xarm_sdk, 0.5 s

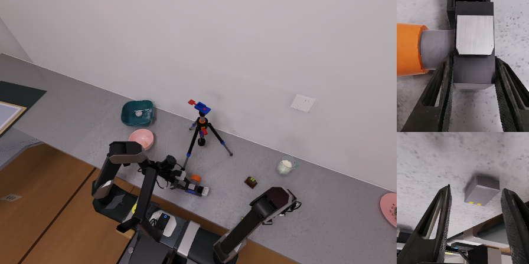R 218 -429 47, -14 32 -94, -88 -47 -3, 40. L 214 -46 56, 8 -82 -57, -100 -9 0, 32. Camera -161 -277 1152, 54 24 -81, 41 -91 0
right.set_servo_cartesian([217.8, -429.2, 46.9, -178.5, 20.3, -61.6])
right.set_gripper_position(383)
left.set_servo_cartesian([213.7, -45.9, 56.3, -179.8, -55.5, -84.9])
left.set_gripper_position(308)

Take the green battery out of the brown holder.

right.set_servo_cartesian([254.1, -423.0, 50.1, -178.4, 2.3, -46.7])
right.set_gripper_position(387)
left.set_servo_cartesian([213.9, -45.9, 56.6, -179.7, -55.6, -85.0])
left.set_gripper_position(0)
